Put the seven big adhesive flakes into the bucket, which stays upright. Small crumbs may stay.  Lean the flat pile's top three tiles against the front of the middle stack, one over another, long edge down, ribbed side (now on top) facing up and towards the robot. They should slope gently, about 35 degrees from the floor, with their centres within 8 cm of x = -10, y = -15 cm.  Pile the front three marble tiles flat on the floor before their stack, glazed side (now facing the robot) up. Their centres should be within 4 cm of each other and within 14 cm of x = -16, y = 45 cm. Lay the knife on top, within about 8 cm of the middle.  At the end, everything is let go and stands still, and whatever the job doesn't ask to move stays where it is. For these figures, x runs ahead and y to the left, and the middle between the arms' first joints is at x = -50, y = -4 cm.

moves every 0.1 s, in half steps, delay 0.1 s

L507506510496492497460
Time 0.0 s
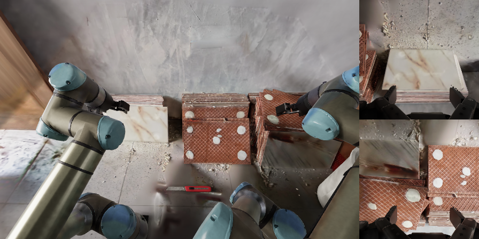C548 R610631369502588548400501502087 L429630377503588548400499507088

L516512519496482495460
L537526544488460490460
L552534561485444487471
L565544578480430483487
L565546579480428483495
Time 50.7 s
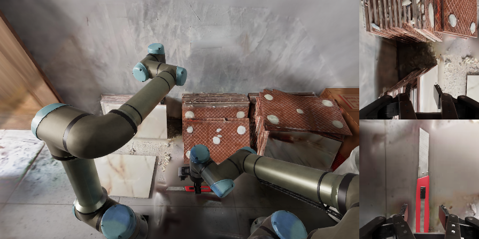C548 R517719328500600500502500600056 L474667434500600500492500400040

hold
hold
L500520500
L503538501
L503554501
L503554501
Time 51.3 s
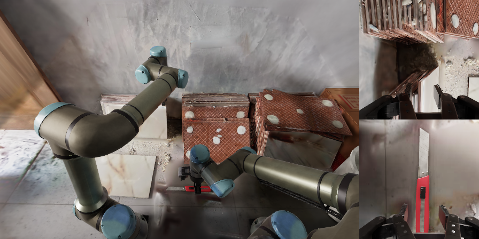C548 R517719328500600500502500600056 L474672434500600500492500400040

L499540494
L498524487
L498508479
L498500474
L499496465
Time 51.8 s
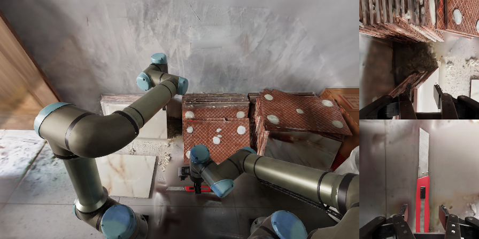C548 R517719328500600500502500600056 L474678431500600500492500400040

L498496459
L489498454
L480498454
L447500459
L418500464
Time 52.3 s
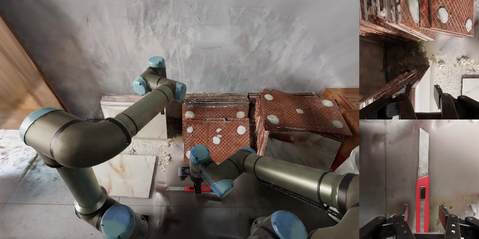C548 R517719328500600500502500600056 L470677421500600500492500400040

L379500481500500500483
L362500491500500500483
L352500497500500500485
L356502492
L378500491
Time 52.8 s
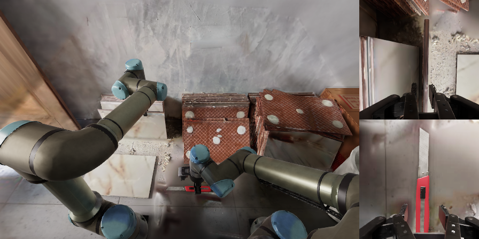C548 R517719328500600500502500600056 L440677418500600500492500400023

L396500493
L431500496
L454500498
L482500500500500500476
L493500499500500500476
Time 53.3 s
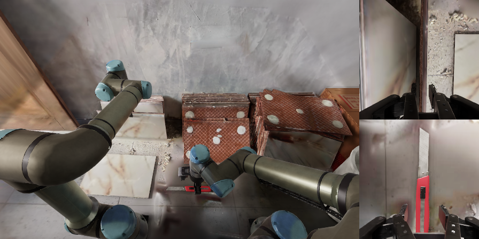C548 R517719328500600500502500600056 L425677417500600500492500400022

L500500500500500500478
L500500500500500500492
L500500500500500500492
L500500500500500500492
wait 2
L499486498496500500492
L500470496489500501492
L494458470474500502492
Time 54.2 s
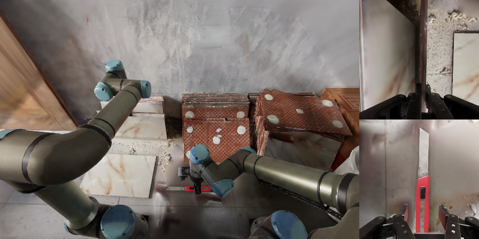C548 R517719328500600500502500600055 L425675416499600497492497400008

L490458443461500501492
L478474400453498503492
L473488377453498503492
L465502359466498503492
L461502361480500501492
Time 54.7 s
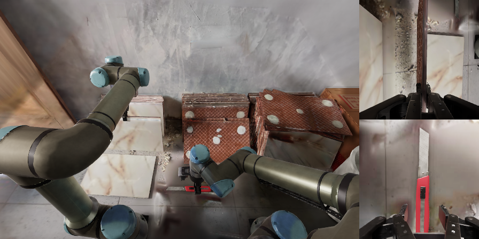C548 R517719328500600500502500600055 L420671395497593465493464407008

L458504360491500500492
L457502361494500501492
L458502360496500500492
L458504360496500500492
L464510371494500501492
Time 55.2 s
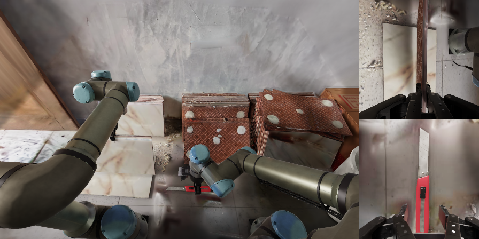C548 R517719328500600500502500600055 L411672363497591459493459409008

L467514382494500501492
L479516417
L488514444
L496508478
L497504490
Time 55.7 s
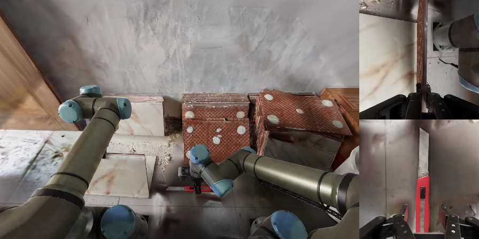C548 R517719328500600500502500600055 L407675345497590457493457410008

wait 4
L499508498498500501492
L498516496
L498520496
L499518498
L500512500501500502540
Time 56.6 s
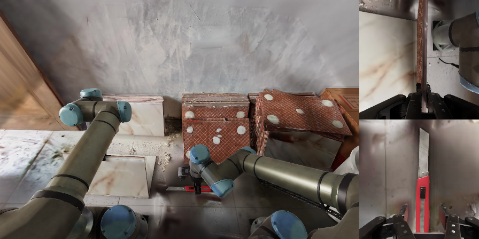C548 R517719328500600500502500600055 L406678344497590456493456410008

L500506500501500502540
L503514525496500500540
L504528549488500499528
L507554583484500499516
L507568597483500502500
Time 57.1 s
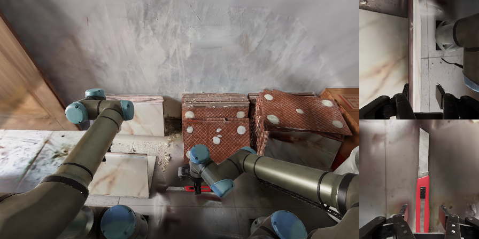C548 R517719328500600500502500600055 L407683351496588452493452413049

L509590600485500501500
L509602596485500501500
L507614579491500500500
L506618568
L505612547
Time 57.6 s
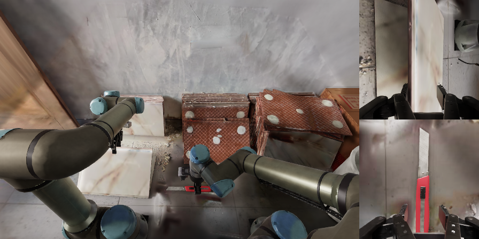C548 R517719328500600500502500600055 L408706372496583444494444417050

L504606536
L502586519
L502574513
L502542508
L502520508
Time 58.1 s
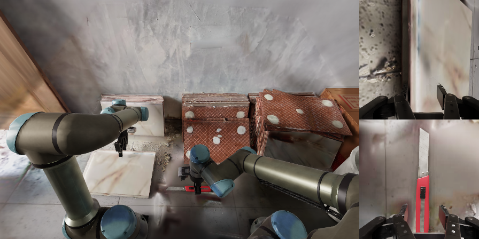C548 R517719328500600500502500600055 L409725377496583444494444417050

L503502510
L502502513
L502502519
L502500523
L502488528
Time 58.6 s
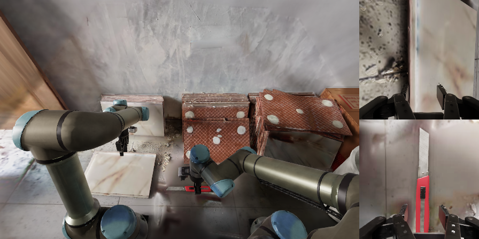C548 R517719328500600500502500600055 L409725381496583444494444417050

L502476528
L502480519
L502492508
hold
hold
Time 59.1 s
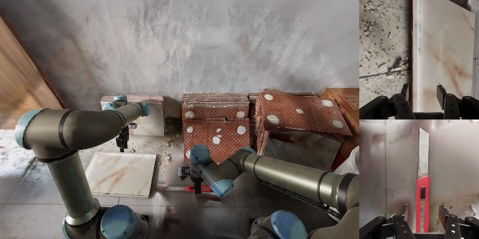C548 R517719328500600500502500600055 L409722384496583444494444418050

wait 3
L496484502502504499500
L495468504505510497500
L479444517515530495510
L467432527522546491510
L446446540530566488509
L438466546533574486500
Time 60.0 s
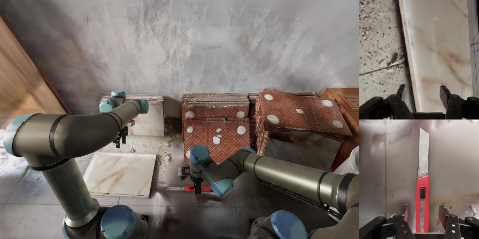C548 R517719328500600500502500600055 L404711389487589457469455416060

L428482548535580485500
L428480548537580484500
L431482549535582485500
L432484551537580484500
L437492558535580485500
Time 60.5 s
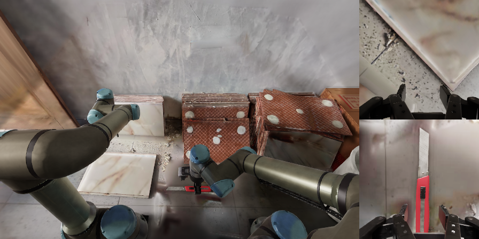C548 R517719328500600500502500600055 L389707401483598494418483445060

L439500561536580482500
L447514570535580485500
L449524574535580485500
L457528572533574486500
L461526570531568487500
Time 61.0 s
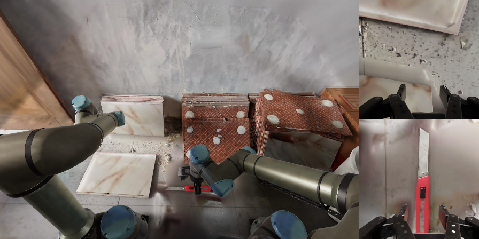C548 R517719328500600500502500600055 L377710417503596528400503503060

L477526553520546490500
L490528543513528496500
L499516521505510497500
L497508508
hold
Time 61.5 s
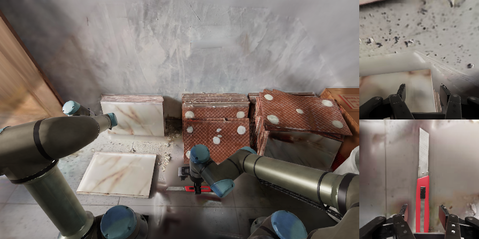C548 R517719328500600500502500600055 L374715425515592536403506525060

hold
hold
L499510512
L502518521
L506518526
L512512521
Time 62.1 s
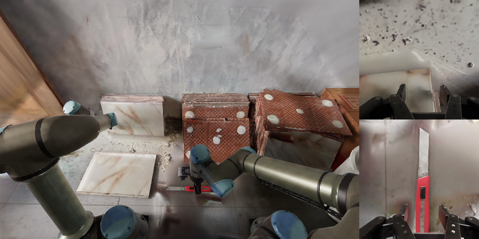C548 R517719328500600500502500600055 L374717428515592535403506525060

L515506513
L516502506
L516498501
L518494500
L521492501
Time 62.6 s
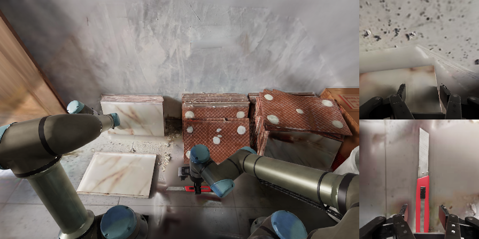C548 R517719328500600500502500600055 L378718429515592535403506525060

L525490501
L531490500
L533490499
L516486488
L503482479
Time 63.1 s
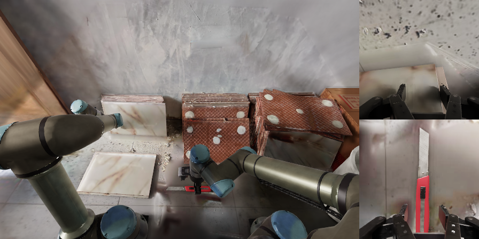C548 R517719328500600500502500600055 L383717429515592535403506525060

L505470478500496500480
L515464486500492500480
L544434490496480497481
L564410489494470496500
L593388490488452495500
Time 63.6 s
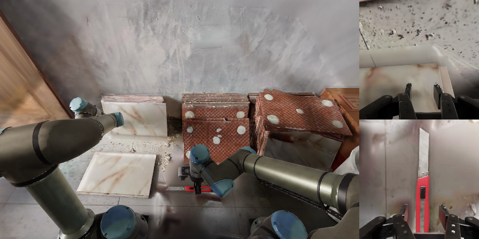C548 R517719328500600500502500600055 L389705425512593535401508514040

L606388493486442494500
L617394498485432492500
L616402501485428492500
L619410502482424491500
L619412502482424491500
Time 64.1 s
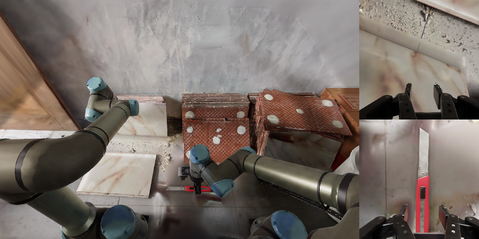C548 R517719328500600500502500600055 L414682424501596526408512462040

L620414504482426491500
L620416504484426490500
L624430513484426490500
L628446520482424491500
L635474534483426493500
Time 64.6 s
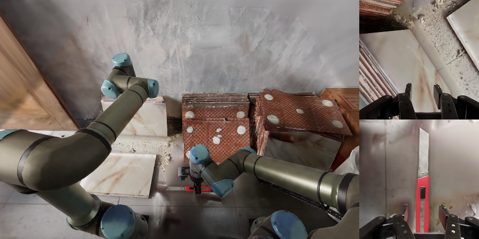C548 R517719328500600500502500600055 L441665426497599512447509416040

L640488541482426491500
L636508543485438492500
L626512539488448493500
L591518527492472497500
L563514516497486499500
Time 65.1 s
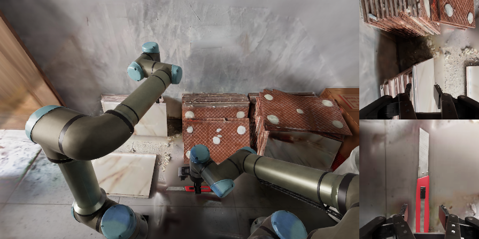C548 R517719328500600500502500600055 L470666435500600500491500400040

L527508505
L514502502
hold
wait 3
L503518501
L504536500
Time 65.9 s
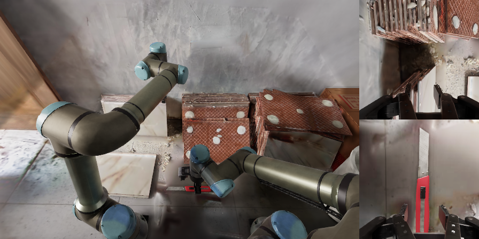C548 R517719328500600500502500600055 L474667436500600500492500400040

L503552501
L500552500
L499538494
L498524487
L498506479
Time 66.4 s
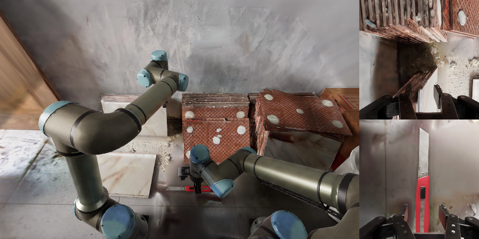C548 R517719328500600500502500600055 L474677435500600500492500400040

L498498474
L498494463
L498496459
L488498457
L479500461
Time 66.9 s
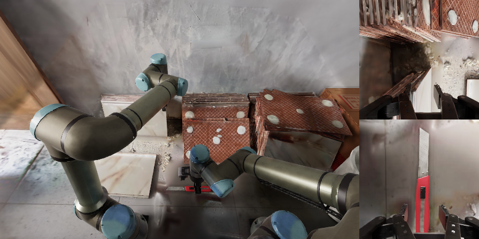C548 R517719328500600500502500600055 L473677427500600500492500400040

L444500467
L415502472
L378500488500500500484
L362500500500500500484
L352498503500500500486
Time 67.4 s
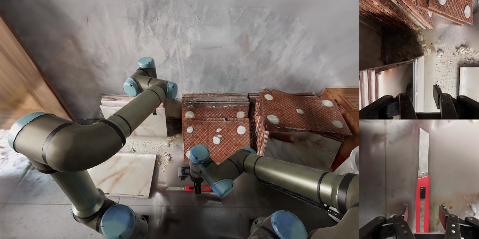C548 R517719328500600500502500600055 L453677423500600500491500400024

L355500495
L378500493
L395500495
L432498498
L455498500
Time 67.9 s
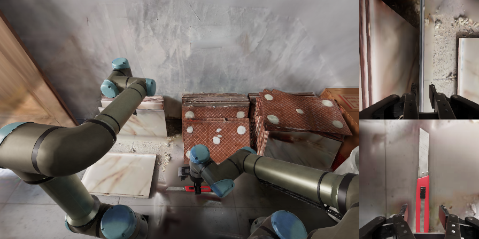C548 R517719328500600500502500600055 L427678422500600500491500400024

L483498502500500500476
L491500500500500500476
L497498499500500500478
L497500499500500500492
L497500499500500500492
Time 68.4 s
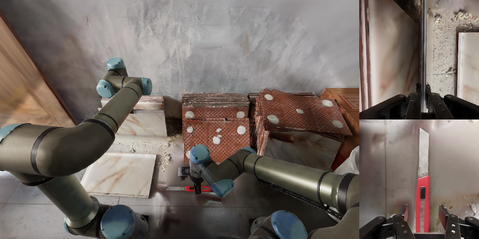C548 R517719328500600500502500600055 L425678422500600500491500400009

L497500499500500500492
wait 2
L498482496496500500492
L498466496491500500492
L496448473477500502492
L493446450466500503492
L482464404455498504492
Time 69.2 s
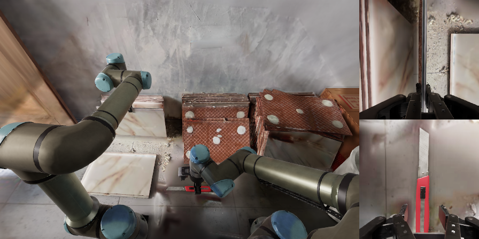C548 R517719328500600500502500600055 L424671417498599487491487401009

L475484376453498503492
L467502354463498502492
L464500353476498501492
L459502353489498501492
L459502353494500501492
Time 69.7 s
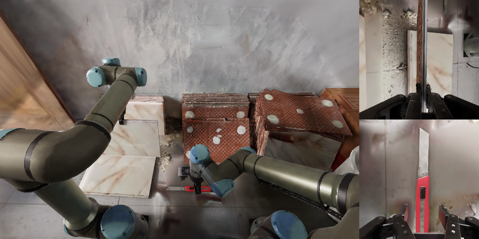C548 R517719328500600500502500600055 L417670387497592461493461408009

L459502353496500500492
L459502353496500500492
L463508365494500501492
L467514374494500501492
L479516410
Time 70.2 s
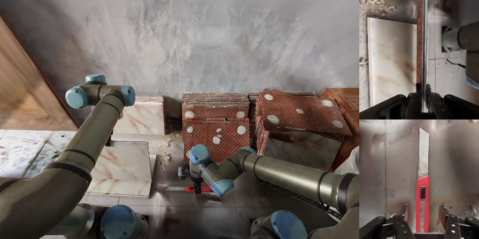C548 R517719328500600500502500600055 L408672355497590458493457410009

L486514435
L497508475
L498504487
L501498502
hold
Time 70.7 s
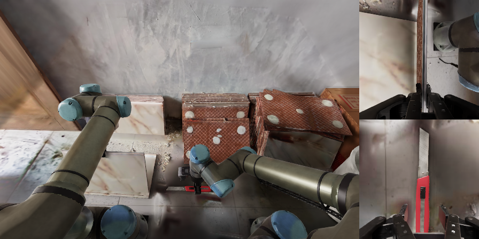C548 R517719328500600500502500600055 L407673347497590457494457410009

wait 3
L499508498498502501492
L500518496
L497522495
L499520498
L500510500501500502540
L500506500500500500540
L501516524496500500540
